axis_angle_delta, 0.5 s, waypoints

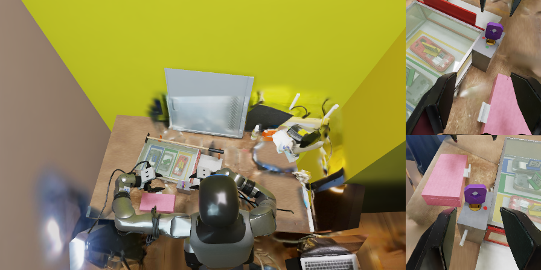R 219 107 112, -1 91 -41, 100 1 -2, 43. L 217 239 129, 15 -78 -61, -98 -22 4, 56. Camera -143 41 1156, 50 1 -87, -3 -100 -2

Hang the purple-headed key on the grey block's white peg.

right position: -0.3 0.2 -0.2; rotation: 0.20 0.24 0.95 0.5; gripper: 4.4
left position: 0.3 1.2 0.6; rotation: 0.44 -0.34 0.83 4.3; gripper: 6.0
